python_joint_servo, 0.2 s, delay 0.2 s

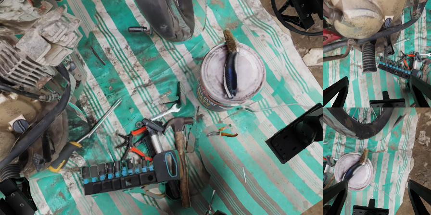R joints -8 78 96 -84 -6 -13, 279 -328 418, 42 5 -90, 11 -99 -1, 93. L joints 12 78 97 -84 6 12, 275 350 424, 43 -2 -90, -3 -100 0, 95. Camera 177 77 862, 16 -11 -98, -56 -83 0
right.servo_j([-0.137, 1.355, 1.671, -1.458, -0.112, -0.220])
right.gripper.move(0.093)
left.servo_j([0.204, 1.358, 1.697, -1.472, 0.105, 0.217])
left.gripper.move(0.095)

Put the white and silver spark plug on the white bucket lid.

right.servo_j([0.208, 1.491, 1.565, -1.347, -0.045, -0.388])
right.gripper.move(0.071)
left.servo_j([-0.070, 1.331, 1.524, -1.426, 0.046, 0.347])
left.gripper.move(0.078)
